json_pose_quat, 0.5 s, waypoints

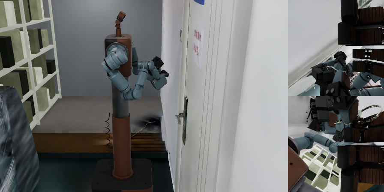R 308 34 1188, -41 85 34, 0 -37 93, 0, tips -71 -87 92, -70 -101 105, -40 -88 82, -14 -82 61, 5 -92 52. L 298 59 1231, 50 -80 -34, -7 -43 90, 24, tips -72 82 101, -72 114 107, -49 125 107, -12 82 61, 8 92 53. Base. Camera 180 -2095 1792, 1 94 -34, 100 -1 0
{"right": {"position": [0.308, 0.034, 1.188], "rotation": [0.115, 0.172, -0.548, -0.811], "gripper": 0.000, "thumb": [-0.071, -0.087, 0.092], "index": [-0.070, -0.101, 0.105], "middle": [-0.040, -0.088, 0.082], "ring": [-0.014, -0.082, 0.061], "little": [0.005, -0.092, 0.052]}, "left": {"position": [0.298, 0.059, 1.231], "rotation": [0.525, 0.810, 0.108, 0.236], "gripper": 0.024, "thumb": [-0.072, 0.082, 0.101], "index": [-0.072, 0.114, 0.107], "middle": [-0.049, 0.125, 0.107], "ring": [-0.012, 0.082, 0.061], "little": [0.008, 0.092, 0.053]}, "base": [0.000, 0.000, 0.000]}

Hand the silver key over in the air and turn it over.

{"right": {"ring": [-0.014, -0.082, 0.062], "little": [0.005, -0.092, 0.053]}, "left": {"position": [0.310, 0.043, 1.219], "rotation": [0.524, 0.812, 0.110, 0.232], "thumb": [-0.072, 0.081, 0.101]}}
